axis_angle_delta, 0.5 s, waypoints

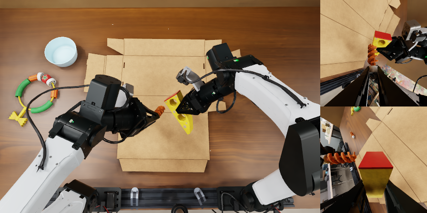R 271 -40 127, -20 68 -71, 64 -46 -62, 32. L 223 47 189, 19 -72 -66, 37 -57 73, 18. Camera 65 30 788, 30 0 -95, -1 -100 0

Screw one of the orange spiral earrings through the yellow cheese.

right position: 0.0 0.0 0.0; rotation: -0.84 -0.07 0.53 0.4; gripper: 2.0
left position: 0.6 -1.6 0.8; rotation: -0.79 -0.16 -0.59 3.9; gripper: 0.4
